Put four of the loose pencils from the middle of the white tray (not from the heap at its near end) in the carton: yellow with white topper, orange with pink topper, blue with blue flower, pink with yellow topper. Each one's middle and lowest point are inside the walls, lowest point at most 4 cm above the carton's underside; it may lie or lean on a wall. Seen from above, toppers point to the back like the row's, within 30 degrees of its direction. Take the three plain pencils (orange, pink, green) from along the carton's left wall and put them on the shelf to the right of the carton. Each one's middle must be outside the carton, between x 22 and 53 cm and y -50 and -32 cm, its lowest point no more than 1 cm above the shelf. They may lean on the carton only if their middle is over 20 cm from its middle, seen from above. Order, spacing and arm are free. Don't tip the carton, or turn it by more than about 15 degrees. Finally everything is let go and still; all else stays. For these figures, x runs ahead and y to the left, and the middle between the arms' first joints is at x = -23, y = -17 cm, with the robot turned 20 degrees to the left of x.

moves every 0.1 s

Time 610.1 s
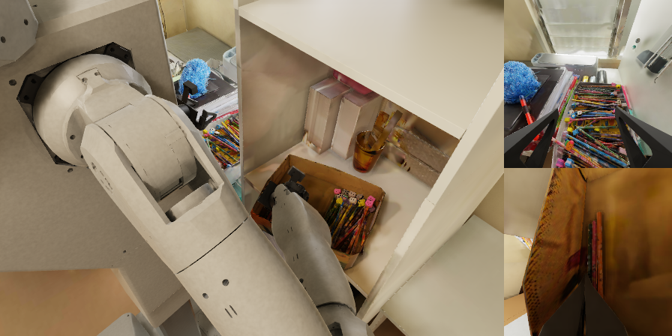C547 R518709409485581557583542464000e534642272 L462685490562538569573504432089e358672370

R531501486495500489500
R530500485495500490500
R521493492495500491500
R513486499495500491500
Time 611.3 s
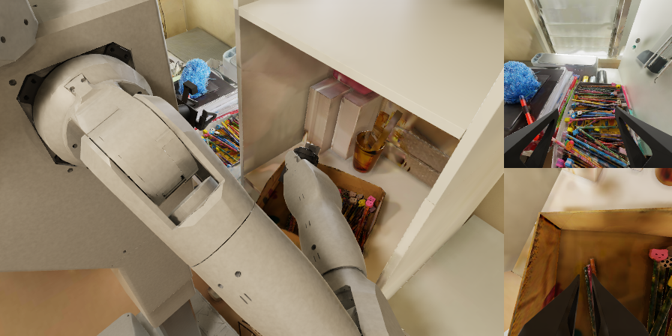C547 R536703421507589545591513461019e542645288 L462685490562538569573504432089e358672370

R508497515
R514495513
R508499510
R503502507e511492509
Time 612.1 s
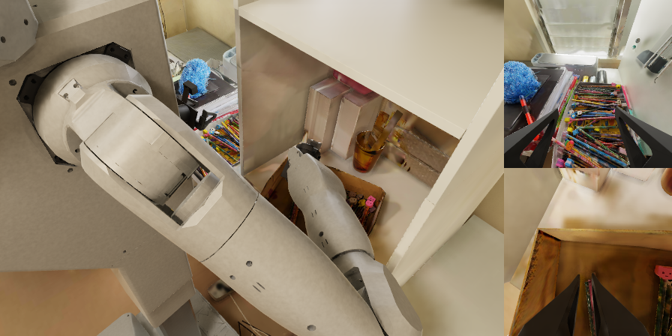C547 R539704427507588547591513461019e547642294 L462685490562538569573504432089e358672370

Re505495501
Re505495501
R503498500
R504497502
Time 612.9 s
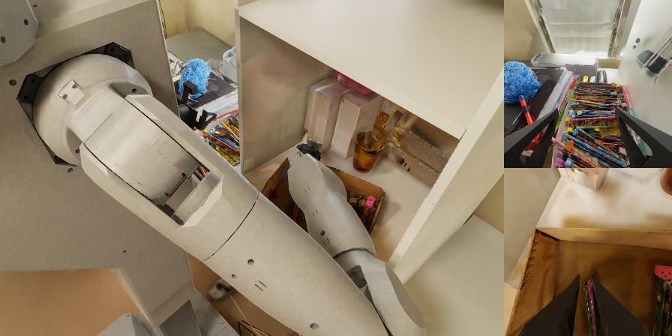C547 R539704426508588546591512461019e548641294 L462685490562538569573504432089e358672370

hold
hold
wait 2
R501501500499496500500
R504502499499492499500
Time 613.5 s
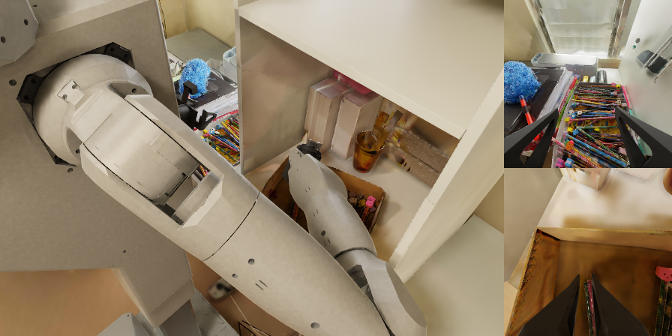C547 R539705427506588547592513464019e549640295 L462685490562538569573504432089e358672370

R508503499499491498500
R510504499499492498500e513484503
R506503499499494499500e513485504
R505501501
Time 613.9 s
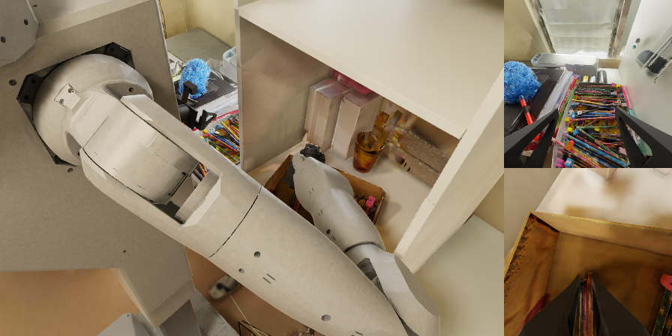C547 R540708425502589545596511473019e552636295 L462685490562538569573504432089e358672370

R507500503
R502503501
R498506500e505495504
R497507501e506494505
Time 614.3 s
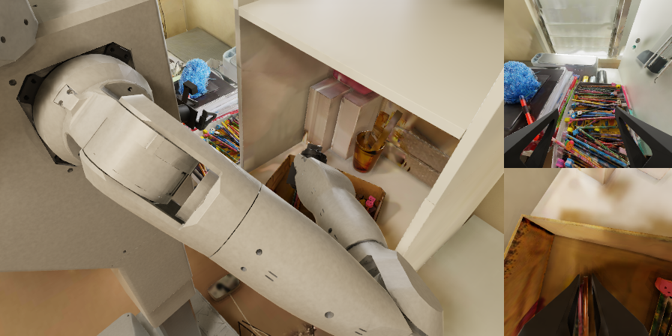C547 R541709426503589546596511473019e553635296 L462685490562538569573504432089e358672370

R500504501
R503504500
R501506499
R499506499
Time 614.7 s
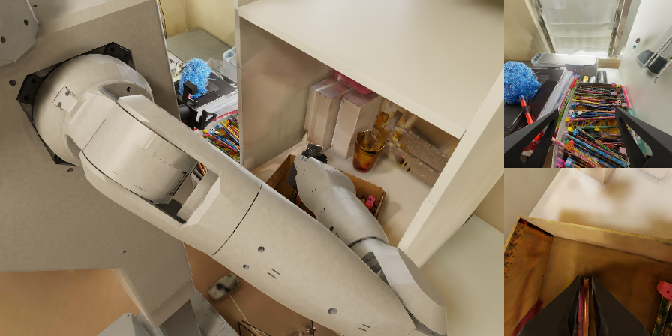C547 R542709427503588547596511474019e554634297 L462685490562538569573504432089e358672370

R499509499e504496504
R500500500
R500500500500500500500
hold
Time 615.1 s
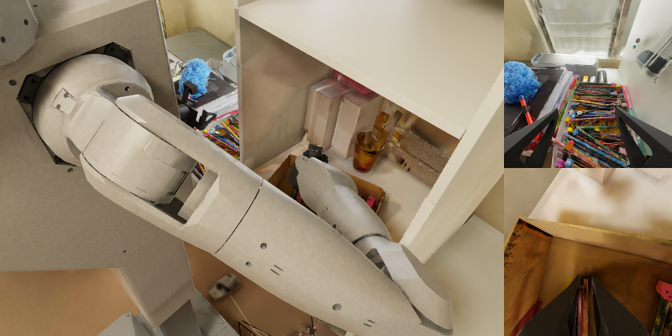C547 R542709427503588547596511474019e556632297 L462685490562538569573504432089e358672370

R498501500
R498501500
R498500500
R498500500500500500481
R498501500500500500481
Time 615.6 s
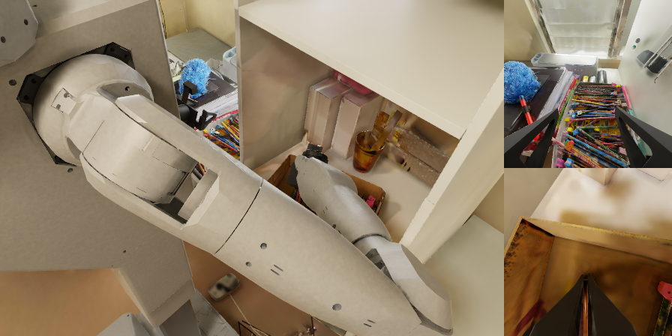C547 R541709427502588547596512474007e556632297 L462685490562538569573504432089e358672370

R500501499500500500493
R501501499500500500494
R500501499500500500494
R500501500500500500494
R500491500
R500482500
R500467501502500499494
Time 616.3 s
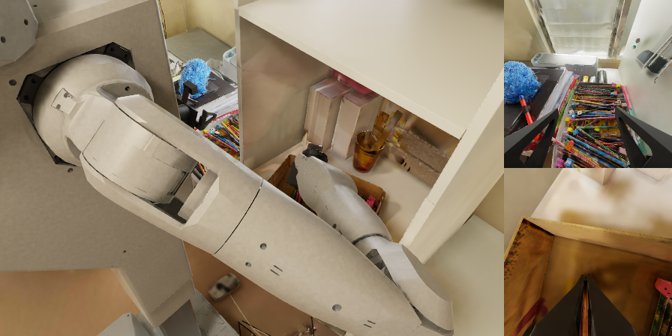C547 R541707426503588547596511473006e556631297 L462685490562538569573504432089e358672370

R501456502504500499494
R503445502506501498494
R503442501507501497494
R501463500505500499494
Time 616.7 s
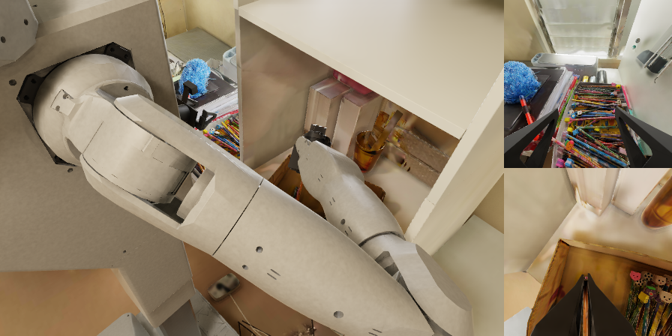C547 R541688427505585553596511474006e558626293 L462685490562538569573504432089e358672370

R501485500
hold
hold
R498499500
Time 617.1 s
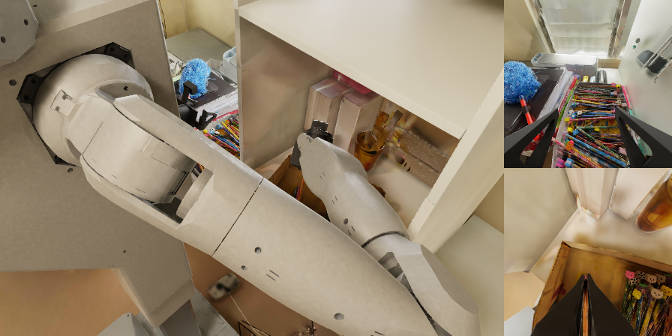C547 R542685426505584554596511474006e559624291 L462685490562538569573504432089e358672370

R498499500
R499499501
hold
R500498502e500500500
R500497504502499499494e500501501
R500495508503497498494e499503502
R501492513504496497494e498506504
R500490517505496497494e497509506
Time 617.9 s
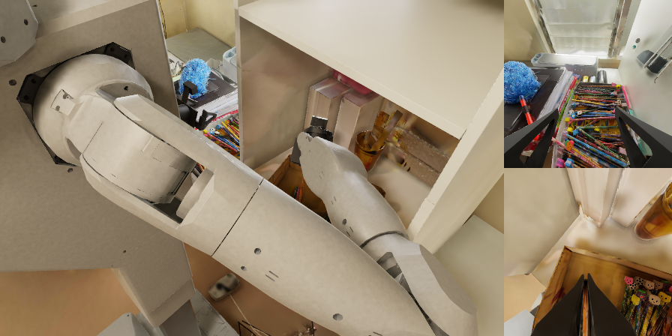C547 R543683430506581558597509477006e558625292 L462685490562538569573504432089e358672370

R501489519506495496494e497510507
R500489520507493495494e496511507
R501488521507493495494e495513507
R502487522507493494494e494515508
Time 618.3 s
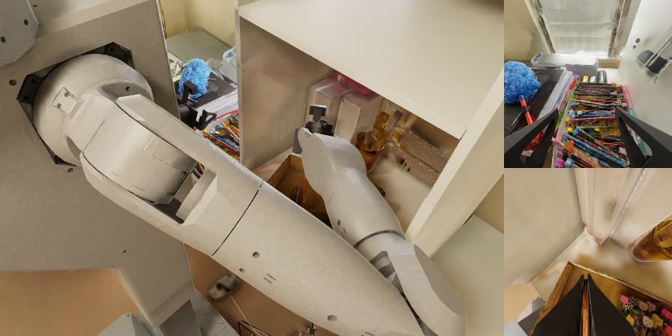C547 R544677438506574567599504487006e557629295 L462685490562538569573504432089e358672370

R502486523507492493494e493516509
R502486522507491493494e492517509
R503485521507492492494e491518509
R506487519506492491494e490519509
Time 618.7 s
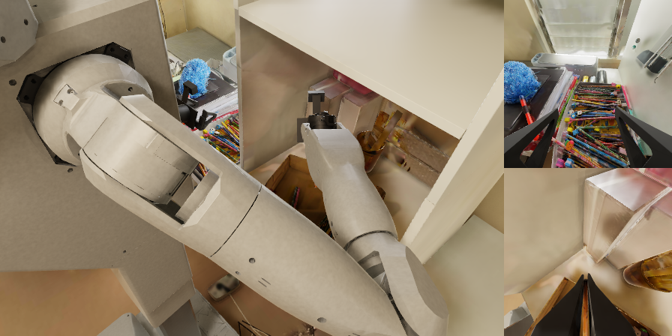C547 R546669447506565575600492499006e554635298 L462685490562538569573504432089e358672370

R506488517505492491494e489520509
R508490515504493491494e487521510
R510492512503494490494e486521509
R512495509501495490494e485521509
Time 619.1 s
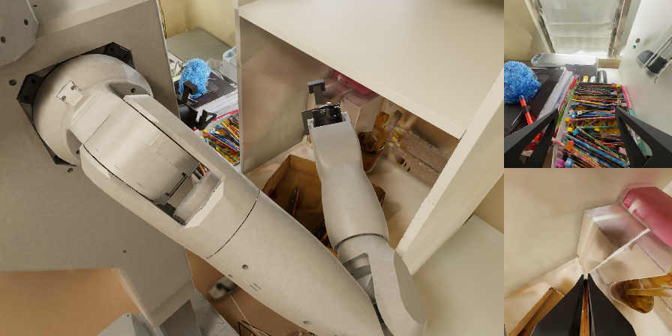C547 R551663453507559580597477508006e549643301 L462685490562538569573504432089e358672370

R515498506500496491494e484521509
R519500503499498491494e483521508
R521503499497499490494e482521507
R522507495495500491494e481521507
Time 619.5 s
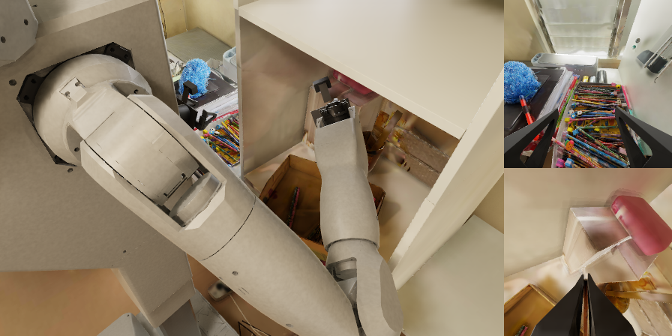C547 R560662453514559579592463512006e543650304 L462685490562538569573504432089e358672370

R524509492495501492494e480520506
R527512488494503493494e480520505
R528515483492504494494e479519504
R528517480491505495494e479518504
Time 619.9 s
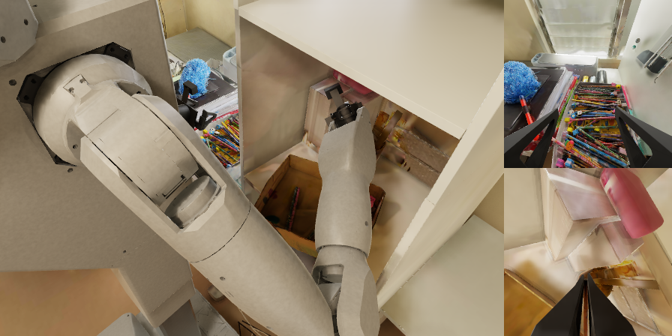C547 R572665448524564573587453513006e536657305 L462685490562538569573504432089e358672370

R528519477491506496494e479517503
R528521474491507497494e479516502
R527522470490508497494e479515502
R525523468490508498494e479514502
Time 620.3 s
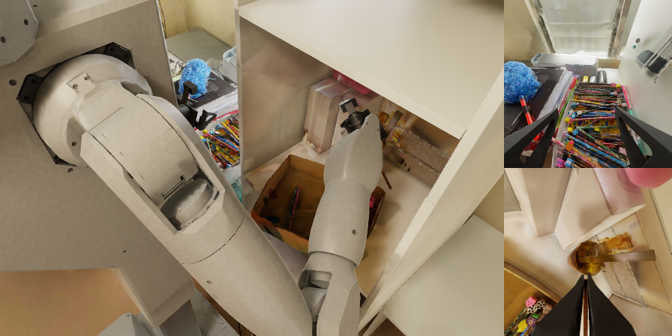C547 R584671437535571561585449511006e529663306 L462685490562538569573504432089e358672370

R522522468490508500494e480513502
R520523468490508501494e482512502
R518521468491509501494e483510501
R516519469492508501494e484509500
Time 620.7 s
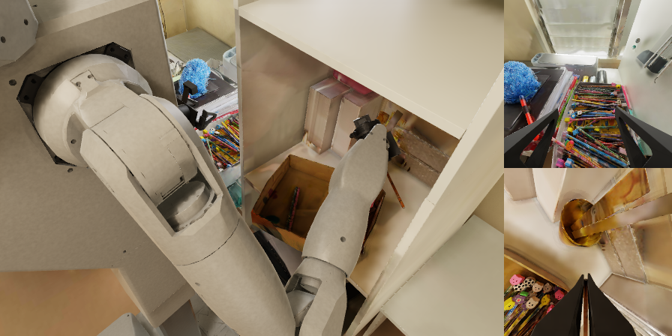C547 R593679424541578547586450509006e522667307 L462685490562538569573504432089e358672370

R513519470493507501494e484509500
R510517473493507501494e486507500
R507515477494506501494e488506500
R505511482496505501494e491505500
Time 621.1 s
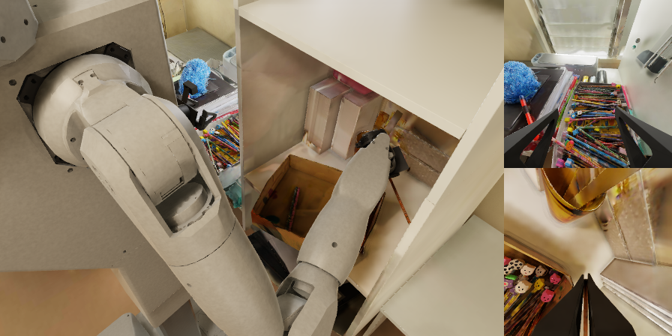C547 R598684414544582536587451506006e518669306 L462685490562538569573504432089e358672370

R504509486497504501494e493504500
R503506491498503501494e496502500
R501503496e498501500
hold
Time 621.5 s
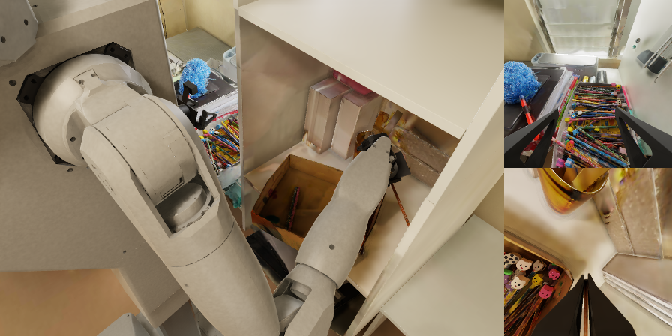C547 R599686411544583533587452505006e516670306 L462685490562538569573504432089e358672370

hold
hold
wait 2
R505503503502503506494
R510507506504506513494
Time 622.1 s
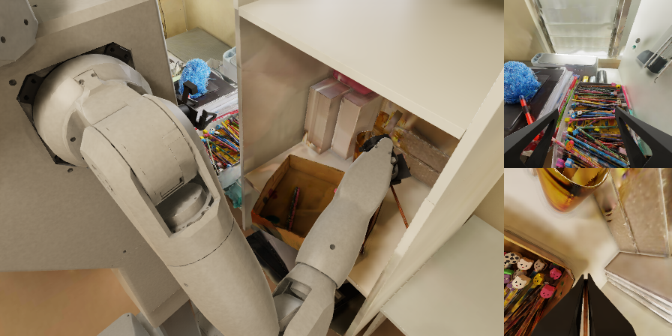C547 R599688411540586532590457502006e516670309 L462685490562538569573504432089e358672370

R514507510507508516494e496508541
R516503513508508514494e492509547
R513507515509509515494e490509549
R508511518509508516494
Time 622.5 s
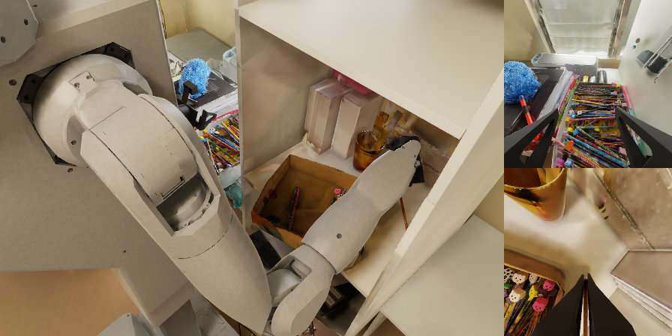C547 R606691413526589537596478486006e514673324 L462685490562538569573504432089e358672370

R509510516509508514494
R513509513509508513494e494501543
R515513512509508512494e492500547
R515517515510509511494
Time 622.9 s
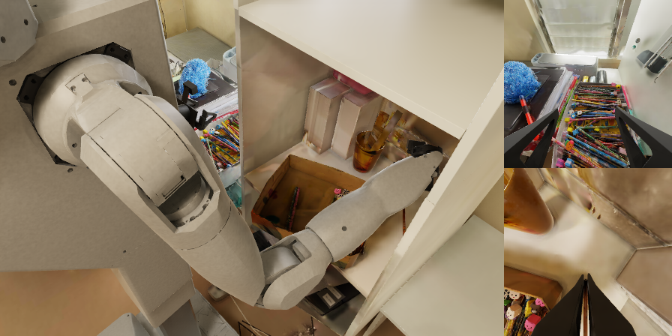C547 R613695415516588544596497471006e513673337 L462685490562538569573504432089e358672370

R504521520508505510494
R502519515505503506494
R505515507503502503494e493497527
R506512503e492497527
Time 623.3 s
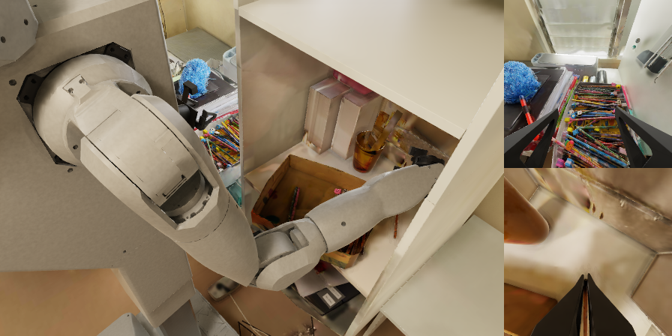C547 R614704418511587548594506467006e510672347 L462685490562538569573504432089e358672370

R502507506
R496506512
R499504505501499501517
R501501501501500501517e498499508
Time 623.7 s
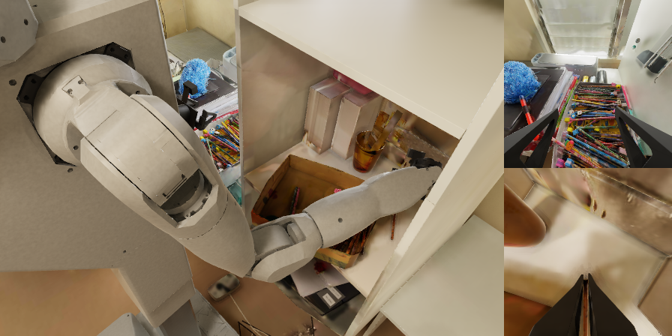C547 R613707420510586549594508467014e509672351 L462685490562538569573504432089e358672370

R503497501501500499514e498499507
R502496503
R498497506
R499498503
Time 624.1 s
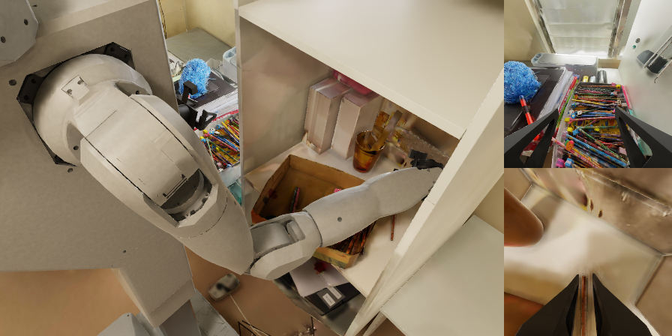C547 R614707420510586549594508467021e508672353 L462685490562538569573504432089e358672370

hold
R499488499499499499500
R496477498498498498500
R492469493495495493500
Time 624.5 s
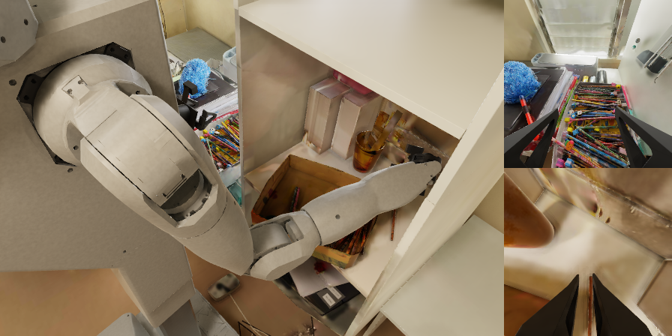C547 R611701422510586549595506471021e508672352 L462685490562538569573504432089e358672370

R491468486492493488500e492506488
R490477481490492486500e487508486
R487486485490492486500
R482491490491491487500
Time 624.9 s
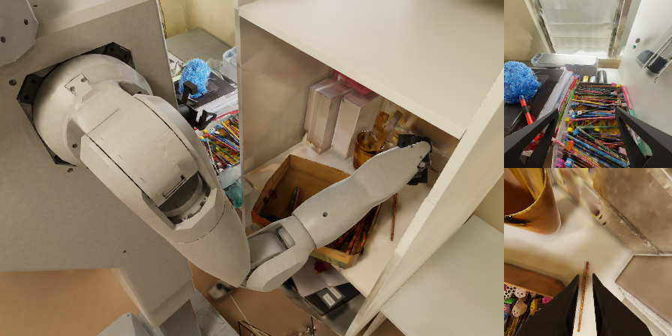C547 R607691417522589540597484482021e504675346 L462685490562538569573504432089e358672370

R484493488491490486500
R489494485492492486500e483508482
R494493485493494487500e485507486
R493495491495496490500
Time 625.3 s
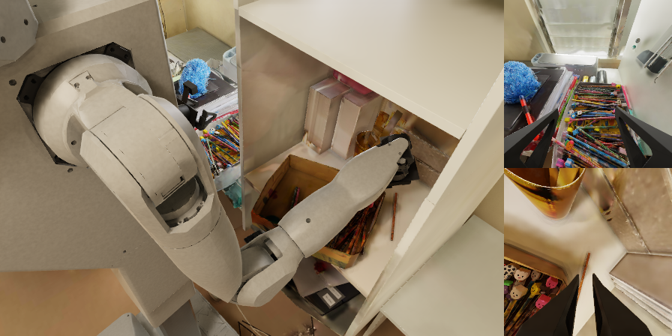C547 R603689413533588534594467495021e499678339 L462685490562538569573504432089e358672370

R494498496497497495500
R495499496498497495500
R497497494498498494500
R495497493497497493500
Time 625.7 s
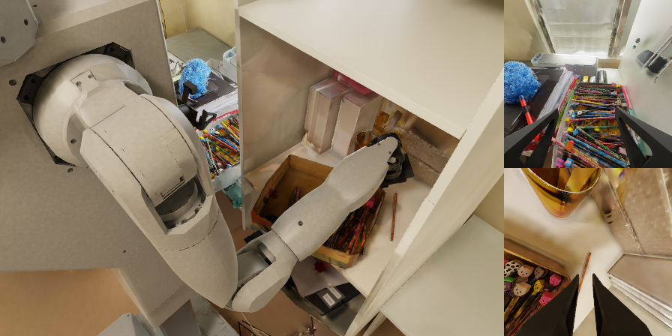C547 R600688413538586534592460499021e496679336 L462685490562538569573504432089e358672370

R494498493497497493500
R495498493497497493500
R498499494498498495500
R500499496
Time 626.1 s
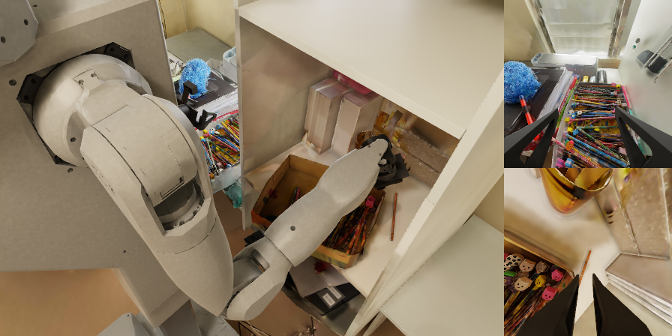C547 R598688411542584533589454504021e493680333 L462685490562538569573504432089e358672370

R501499497
R502499498
R502499498
R502499498
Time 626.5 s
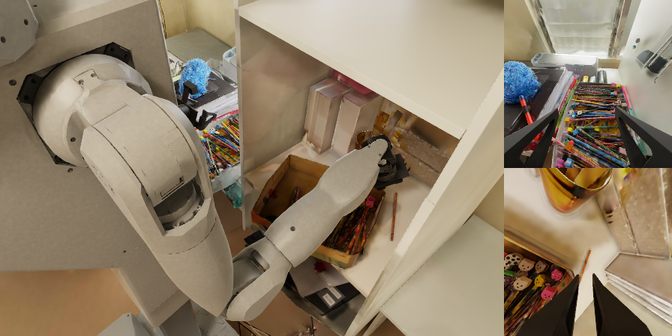C547 R598687411543584533588454504021e493680332 L462685490562538569573504432089e358672370

R501499499
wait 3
Re500500499
R499499503501500500500e501500497
R498497507504499499500e501500493
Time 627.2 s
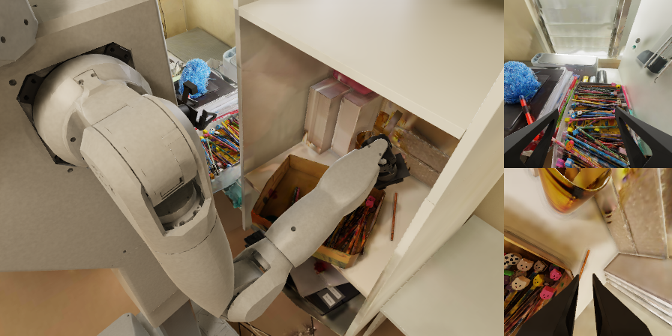C547 R598687412544583534588452504021e494680331 L462685490562538569573504432089e358672370

R495496511506497498500e501500489
R493496512507497498500e501500485
R490496514508497499500e502500482
R488494516510497499500e503499480
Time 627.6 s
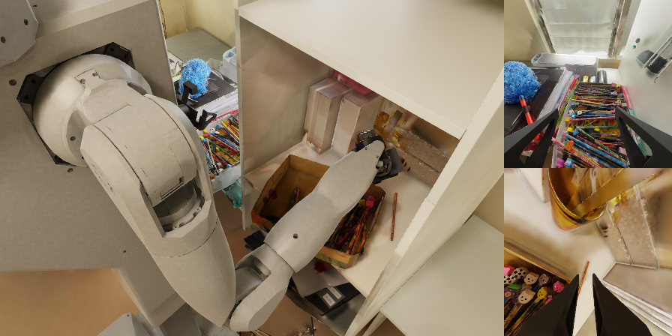C547 R595684418544577546586449502021e495680326 L462685490562538569573504432089e358672370

R486493516511497499500e504499477
R483495516511497500500e504498475
R480496515511497501500e504497473
R477497514511497502500e504496472
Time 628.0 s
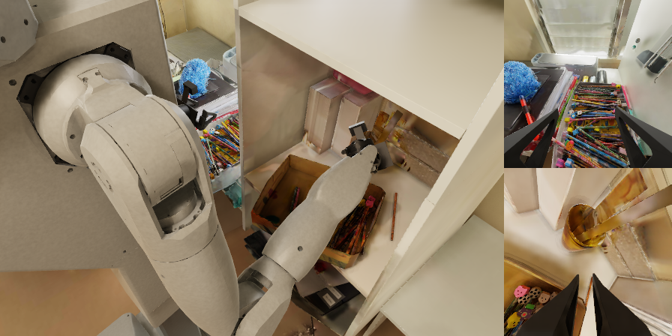C547 R588681426542568561586449497021e496679317 L462685490562538569573504432089e358672370

R475498512511498504500e505495470
R472501509511499506500e505494469
R471503506510500507500e505493468
R469506503508501508500e505492468
